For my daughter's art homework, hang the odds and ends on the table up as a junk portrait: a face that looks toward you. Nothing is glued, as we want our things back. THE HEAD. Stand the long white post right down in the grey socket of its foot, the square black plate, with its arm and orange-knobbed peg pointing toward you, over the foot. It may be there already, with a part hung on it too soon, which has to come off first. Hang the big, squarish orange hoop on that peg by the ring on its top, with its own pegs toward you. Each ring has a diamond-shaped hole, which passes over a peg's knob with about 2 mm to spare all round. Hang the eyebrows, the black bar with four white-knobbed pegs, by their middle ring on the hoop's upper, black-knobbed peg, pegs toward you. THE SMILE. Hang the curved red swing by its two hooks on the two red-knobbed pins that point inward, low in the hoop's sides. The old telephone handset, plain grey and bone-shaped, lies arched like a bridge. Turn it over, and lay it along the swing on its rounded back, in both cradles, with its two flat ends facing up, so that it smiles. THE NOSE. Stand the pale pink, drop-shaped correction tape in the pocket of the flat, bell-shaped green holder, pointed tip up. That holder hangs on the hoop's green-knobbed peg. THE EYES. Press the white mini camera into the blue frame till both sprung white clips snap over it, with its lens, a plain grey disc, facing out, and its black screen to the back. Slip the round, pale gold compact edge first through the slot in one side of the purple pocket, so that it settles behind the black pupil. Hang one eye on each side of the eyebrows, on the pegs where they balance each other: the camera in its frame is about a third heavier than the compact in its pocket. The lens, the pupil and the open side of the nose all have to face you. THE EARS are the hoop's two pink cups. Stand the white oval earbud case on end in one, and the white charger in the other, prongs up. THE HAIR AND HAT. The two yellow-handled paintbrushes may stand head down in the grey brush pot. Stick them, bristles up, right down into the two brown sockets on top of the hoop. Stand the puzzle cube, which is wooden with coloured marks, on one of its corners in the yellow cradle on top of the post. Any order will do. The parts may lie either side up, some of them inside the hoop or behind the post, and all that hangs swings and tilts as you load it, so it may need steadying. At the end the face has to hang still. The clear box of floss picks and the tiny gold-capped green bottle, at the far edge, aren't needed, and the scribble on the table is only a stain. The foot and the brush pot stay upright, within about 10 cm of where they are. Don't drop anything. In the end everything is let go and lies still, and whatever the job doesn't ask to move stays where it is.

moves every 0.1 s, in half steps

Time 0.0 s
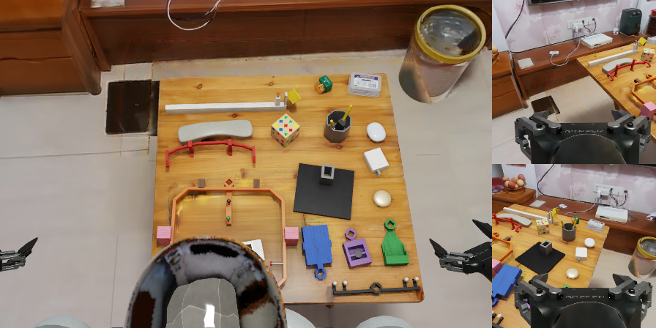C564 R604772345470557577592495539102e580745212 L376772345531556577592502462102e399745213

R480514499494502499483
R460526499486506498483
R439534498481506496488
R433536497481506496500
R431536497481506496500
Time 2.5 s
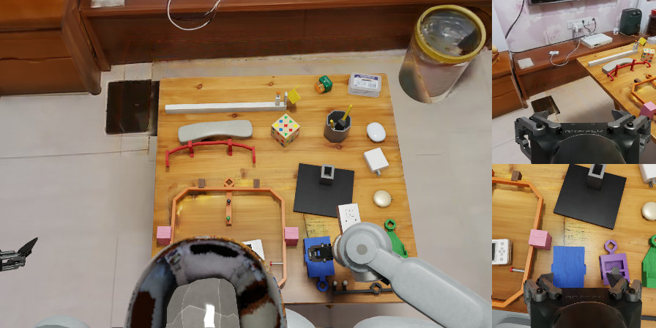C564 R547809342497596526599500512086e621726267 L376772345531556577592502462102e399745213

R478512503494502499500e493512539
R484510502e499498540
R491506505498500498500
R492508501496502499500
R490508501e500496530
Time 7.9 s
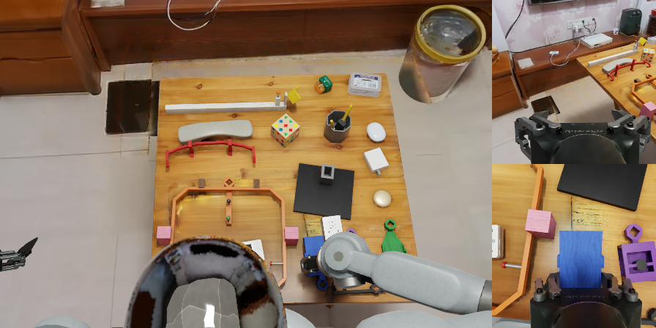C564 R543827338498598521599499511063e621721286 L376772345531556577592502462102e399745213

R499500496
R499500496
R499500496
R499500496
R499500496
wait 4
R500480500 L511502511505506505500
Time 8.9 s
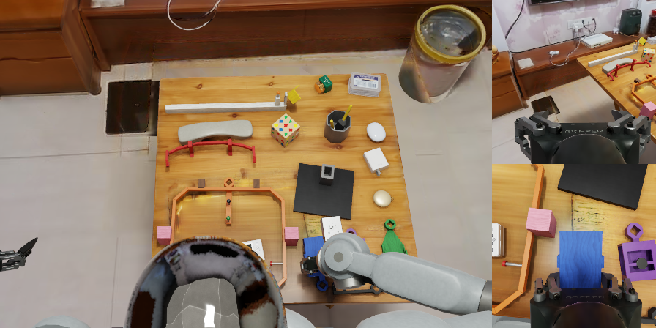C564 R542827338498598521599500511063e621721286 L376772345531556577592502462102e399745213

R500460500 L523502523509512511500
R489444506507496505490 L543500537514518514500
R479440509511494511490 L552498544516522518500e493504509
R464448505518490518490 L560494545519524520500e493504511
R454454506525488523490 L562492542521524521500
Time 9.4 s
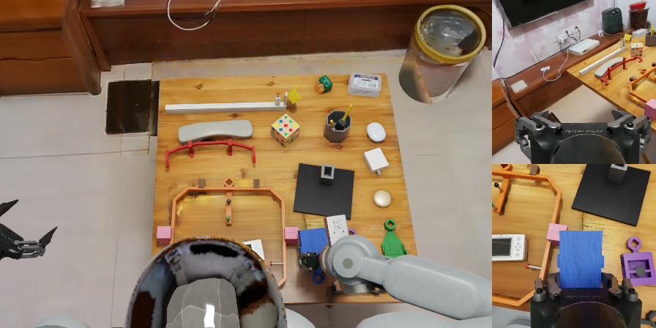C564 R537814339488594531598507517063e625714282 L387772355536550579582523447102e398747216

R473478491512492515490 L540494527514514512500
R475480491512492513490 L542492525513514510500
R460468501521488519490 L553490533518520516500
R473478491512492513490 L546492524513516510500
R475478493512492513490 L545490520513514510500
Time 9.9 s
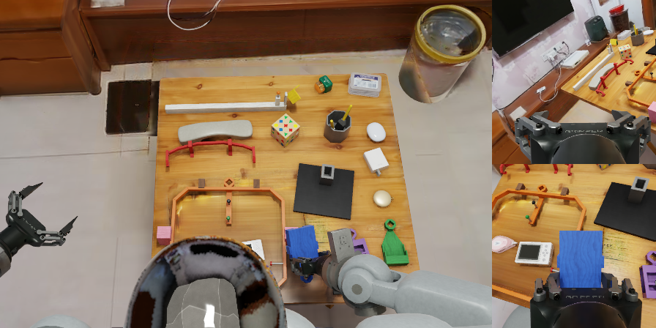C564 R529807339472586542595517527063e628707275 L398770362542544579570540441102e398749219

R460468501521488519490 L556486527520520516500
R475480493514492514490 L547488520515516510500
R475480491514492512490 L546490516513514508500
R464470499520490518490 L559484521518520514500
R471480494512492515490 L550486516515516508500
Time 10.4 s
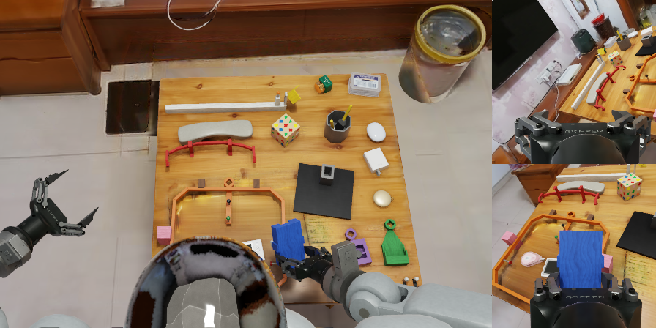C564 R521800340457573553589525538063e629703272 L410768367549538578556555438102e397751221

R475482493512492515490 L550486512515516508500
R466470500520490518490 L562486512520520512500
R477484497514492512490 L552488509515516508500
R475484497512492513490 L551488505515516508500
R470474500518490518490 L563486506520522512500
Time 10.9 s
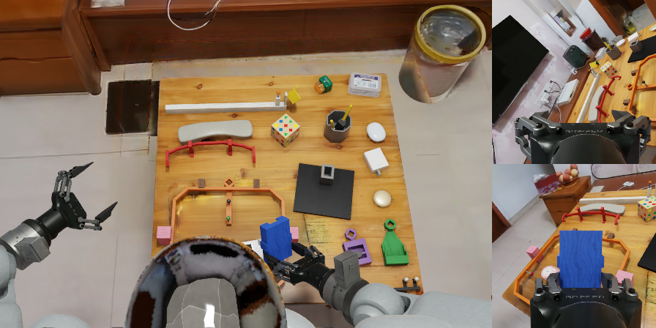C564 R512792339442557558581531551063e629702270 L424764369559530575540570440102e397753224

R475482497514492514490 L553488503513518508500
R475484497514492512490 L552490499513516506500
R464470501520490518490 L566488497519522510500
R471482498514492514490 L554488497515518506500
R473486497514492512490 L552490493515518506500
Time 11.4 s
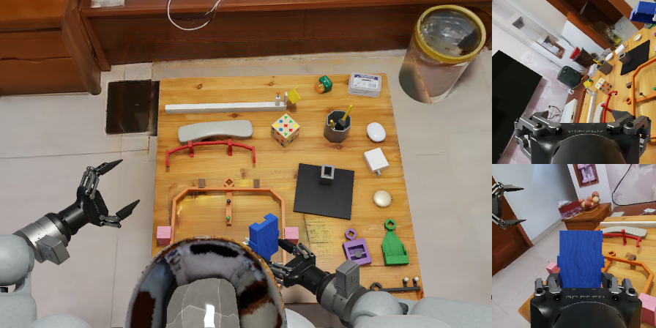C564 R504785339430539560572533561063e629706271 L439762369569525568524580445102e397755228

R466474500518490518490 L565492489517522510500
R472482500514492514490 L553494491513518506500
R476486501514492512490e491528495 L553492487515520504500e481496511
R470476500516490514490e489534495 L562494480517524508500e474492514
R478484501511494511490 L550500483511518507500
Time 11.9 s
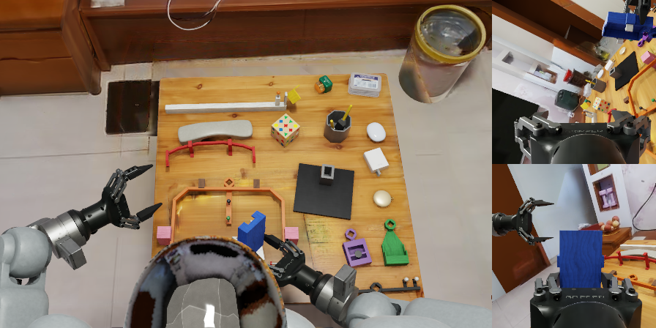C564 R497779339422521559562532571063e627712271 L453761365579522557509588454102e394755231

R478484501514494512490 L550498479513520504500
R472478502516492514490 L561496472517526506500
R478486503511494511490 L548500478511520507500e464484515
R480486503511494511490 L545502474511520505500e451476514
R476482501513492510490 L553506461513526506500
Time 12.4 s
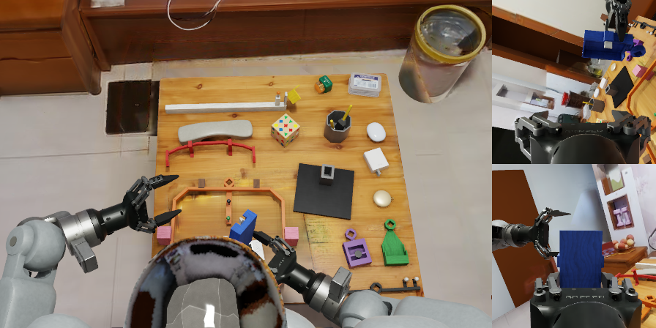C564 R491773338417505555554530579063e624719272 L466760358588520543496594465102e387752235

R480486503511494509490 L544506466511520505500
R484486504509496509490e489528491 L538508465509522505500e408434534
R484488504509496507490e488528487 L543508456509524505500e405428547
R486490502507496507490 L537512461509522507500
R492494503504498503490 L523506477504512503500
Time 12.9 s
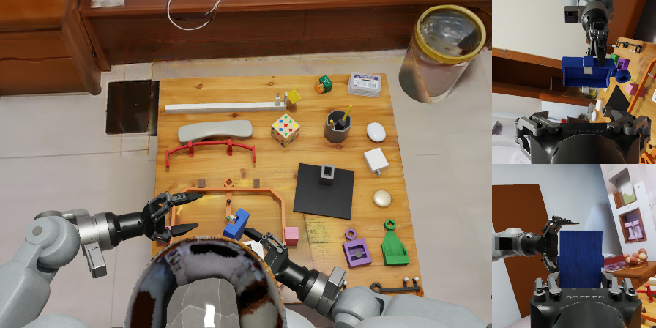C564 R487770338414495552549527583063e622724272 L476761349594520528487596475102e368739244

R496498503502498502490 L516502482502510502500e467468526
R496498503503498504490 L517502478504512501500e462462531
R497496504e492516485 L515506478504512503500
R497498504504500501490e493516481 L512506482502508502500
R496498501 L510502487502506502500e475470525
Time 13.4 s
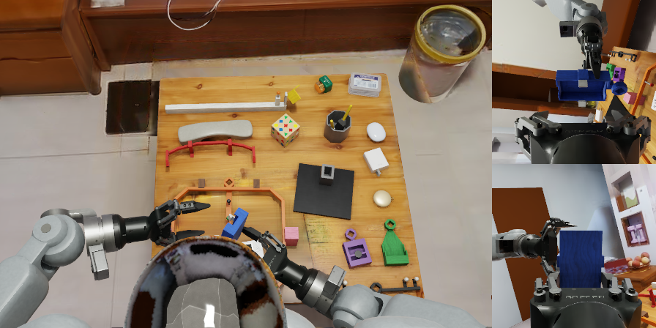C564 R486769338414493551547526584063e621726270 L480762345596521521483596479102e363734249

L508502487502506502500e468460532
L506504487502506502500
R496498503 L509502489500506502500
R496498503502498502490e494512485 L509500491500506502500e480470529
R498498500e493514481 L507500491502506502500e474462534
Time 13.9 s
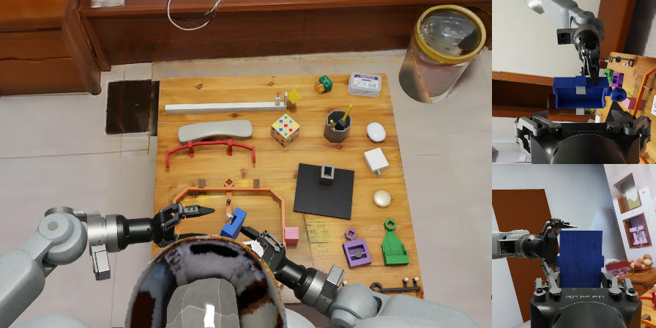C564 R485769338414491550546526585063e620728268 L482762342596522516481596481102e358727255

R500502502 L503504492
L501502496
Le493488509
Le493488509
hold
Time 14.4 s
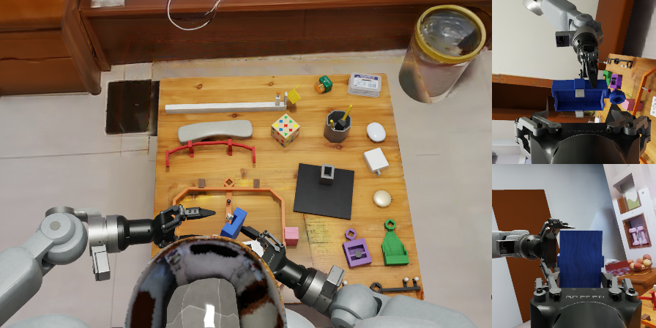C564 R485769339414491550546526585063e620728267 L482762342596522515480596482102e356724258

hold
hold
L515504504
L529508506
L535508506e505514526
L529506506e498502531
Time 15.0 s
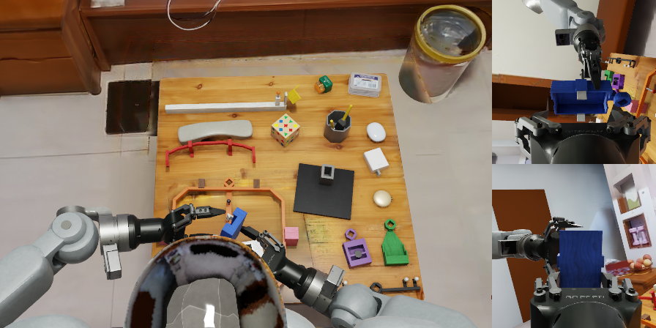C564 R485769339414491550546526585063e620729267 L487763343596522516481596482102e357727261

L523508503
L512506502
L510504503
L512504502e495490521
L512504502e491486525
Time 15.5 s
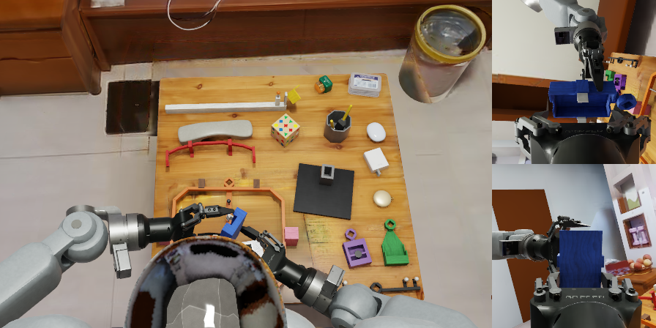C564 R485769339414491550546526585063e620729267 L491764343596522516481596482102e358728265

L510506501
L510504501
L510504503
L510504503e498496514
L504504503e496490515
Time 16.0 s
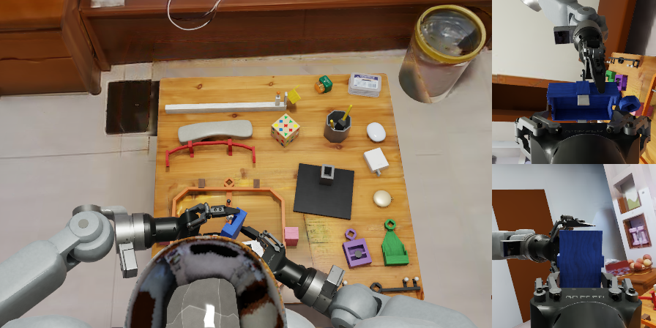C564 R485769339414491550546526585063e620729267 L494765344596522515481596482102e358728267

L500504500
hold
hold
hold
L498500500500498498460
L498500500500498498460
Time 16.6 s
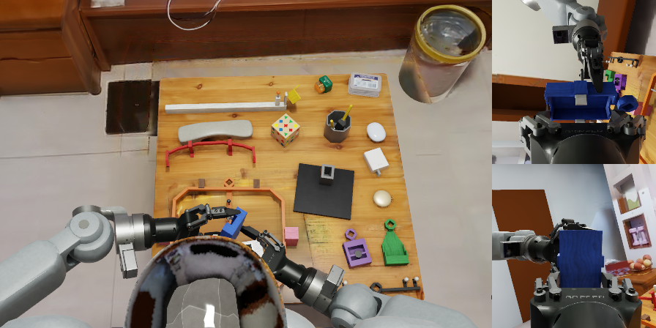C564 R485769339414491550546526585063e620729267 L494765344596522516481596482094e357727268

L500500500500500500460
L500498500500500500460e497494506
L500498500500500500460e497492506
hold
hold
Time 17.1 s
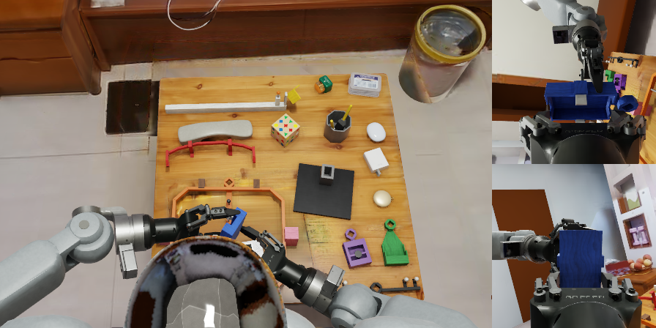C564 R485769339414491550546526585063e620729267 L494765344596522516481596482094e357726269

hold
R500500500500500500514
R502500500500500500513
R502500500500500500510
hold
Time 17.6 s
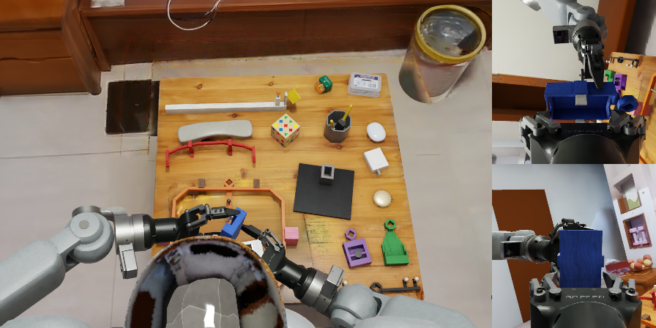C564 R485769338414491550546526585074e620728267 L494765344596522516481596482094e357726269

hold
hold
R519502489
R536504479
R545508474
R547508472e516466468
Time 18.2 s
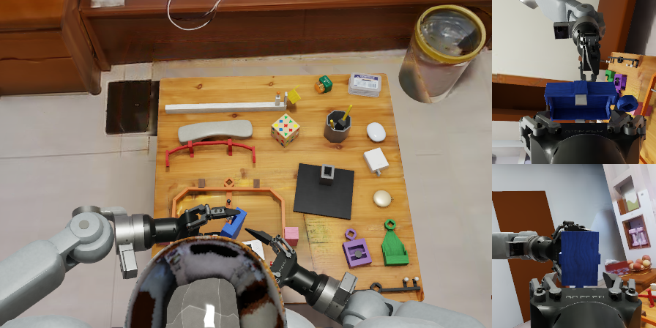C564 R492769334414491549546526585074e623722265 L494765344596522516481596482094e357726269

R558504484495502495500e520450469 L502500500504504501490e496488515
R570498499493504491500 L504502497510508503490e495488521
R559488502497502492500 L502506498510506503490
R557488503495500493500 L505508495511508505490
R564486508492500489500 L511510494515512506490
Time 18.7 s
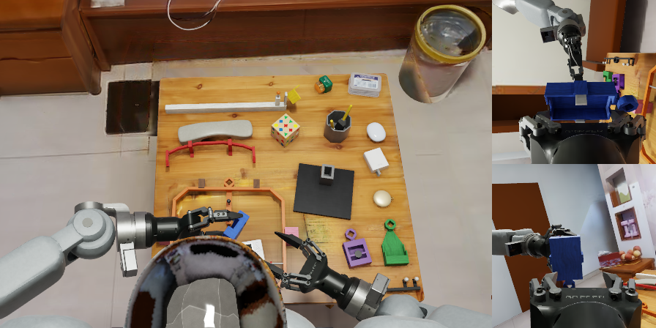C564 R509769334414500552549528582074e628706262 L495766343596524512477597493094e356725272

R570486511494502487500e518414498 L516508496519514506490
R539488507497500492500e507452495 L510506497510508503490e501496522
R539492505495500493500 L512508498510508503490e501496526
R556486509495502491500 L516518498515512508490
R570486511494502487500 L522518497519514508490
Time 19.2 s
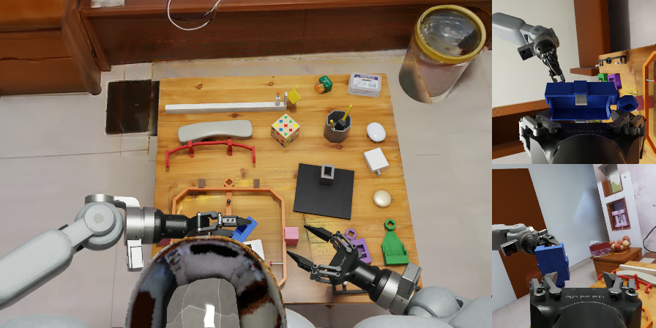C564 R524766337416510553553527580074e631688263 L499768342596527505472596510094e358728277

R539492505495500493500 L514512498510508503490
R539490505497500492500 L516514498510508503490e506500529
R556488509495500491500 L522520499517512506490e509500539
R570488511492500487500 L526522499519514508490
R543492508497500492500 L516514500511508505490
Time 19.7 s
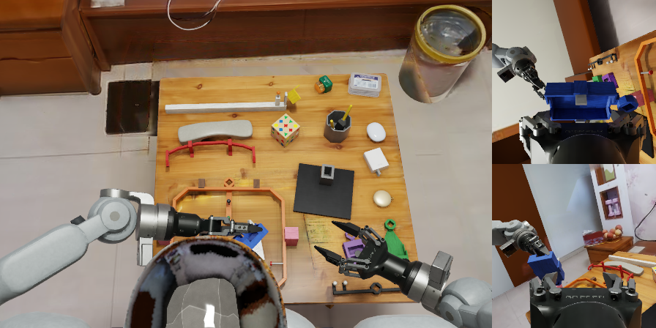C564 R537763338417519552556527578074e630671265 L504772341595531500470592525094e361730284

R545492508497500492500 L518514498508510503490
R560488510495502491500 L524524497515514506490e513502541
R575490514494502485500 L530524498519514506490e514498549
R543494508497500490500e492470483 L516516500511508505490
R546494510497502490500e493478475 L518516498511508505490
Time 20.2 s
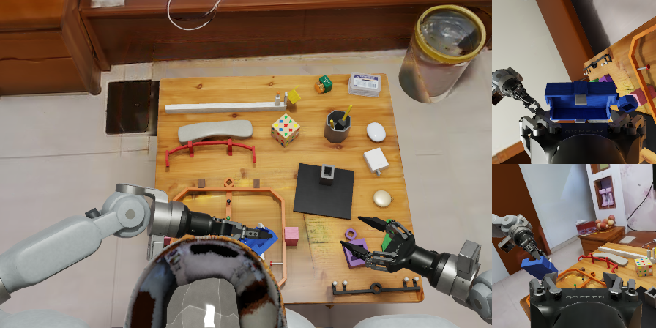C564 R550761340419528552559527576074e627659265 L509776341593536495469587539094e364731292

R558488513495502491500 L524526497517512506490
R575486516494502487500 L531526492517514506490e520502544
R548492512497502492500 L518516498511508505490e507486539
R546492510497502492500e493486477 L518518496513510504490
R558490511494502489500e490482471 L523526493517514508490
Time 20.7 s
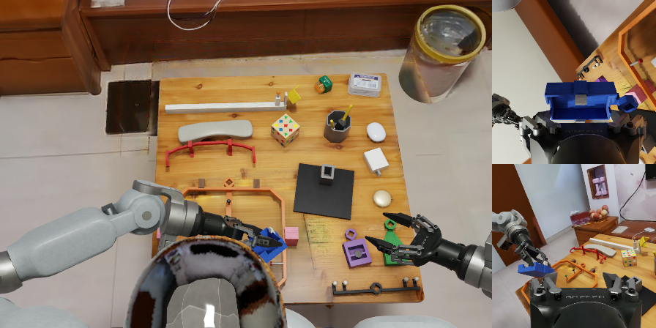C564 R563759342423537551562526574074e625653261 L515782339591541491470578554094e368732299

R571484519496502486500 L529526492517514506490
R571486515494502489500 L529528492521516507490e524496543
R573486515494502489500 L531534488523518509490e525492549
R556488513497502490500 L525524491517514506490
R558488515496502488500 L528526486519516506490
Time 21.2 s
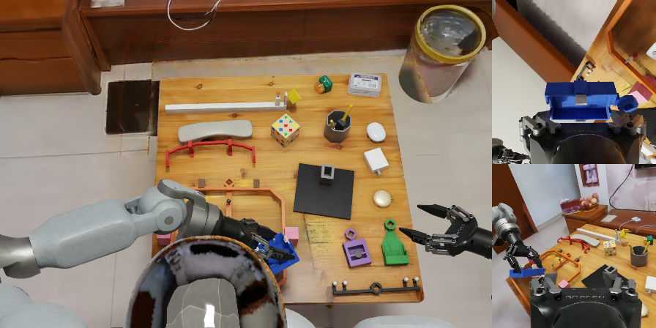C564 R579756345427547550565524572074e622647259 L522789337586549486474565572094e375733309

R564488514492502489500e494490489 L532536484527520509490
R569486517494502489500e494492489 L539536477529522508490e536498548
R563486516497502490500 L535538477527522509490e537492550
R556488513497502490500 L533542477530522510490
R552490511497502490500 L533542477530520510490
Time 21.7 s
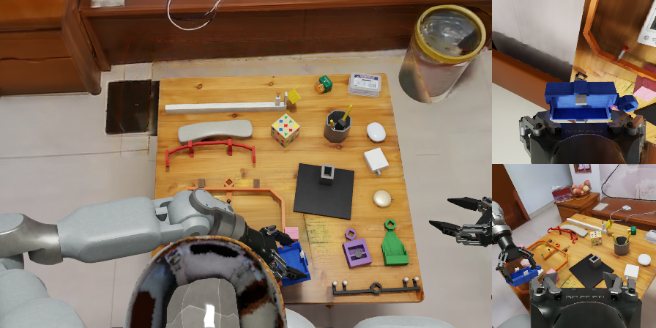C564 R594754348432556548568522570074e621645257 L531799331578560485486541590094e384733319

R543492508495502493500 L536542479528522511490
R537494507495502495500 L536544483528522511490e553494548
R531494506497500494500 L535552491530522510490e557490549
R527496505 L534556496530522510490
R521498503499500496500 L534560510526520511490
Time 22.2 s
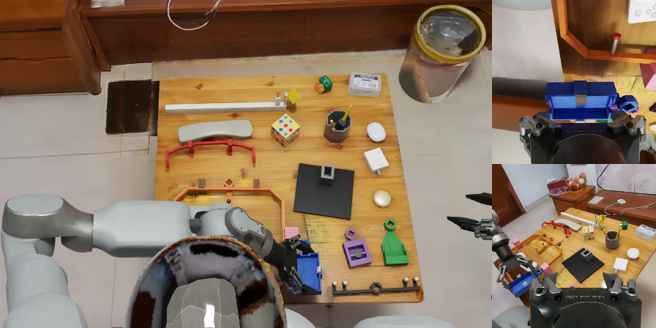C564 R602752349435560547569521569074e620644258 L540811328570570487503515599094e397733329

R515500504 L531558520524518511490
R508500503498500498500 L523548521517514508490
R506500501 L514540516511508505490
L510538517509506505490e533492518
R502500500 L510534513506504503490e530492516
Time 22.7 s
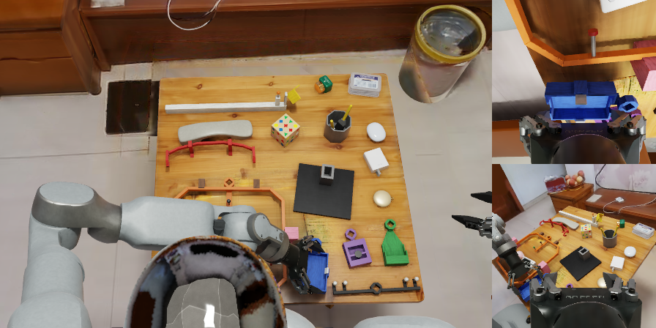C564 R604752349436561547570521568074e620644258 L545821331565575489513504599094e409732335

L508526515506504503490
L503524510504504503490
R502500500 L505512507
L501512504
L500512502
